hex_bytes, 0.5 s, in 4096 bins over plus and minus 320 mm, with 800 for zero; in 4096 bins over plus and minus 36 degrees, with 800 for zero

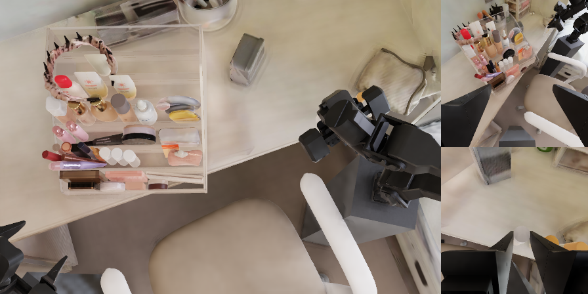R 222 1086 335, -30 76 58, 82 -10 56, 21. L -288 888 54, 47 63 61, 79 0 -61, 86. Camera 1179, 0 97 23, 100 0 0

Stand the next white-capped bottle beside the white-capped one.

7FE8028017F4815815955800800800800800800000
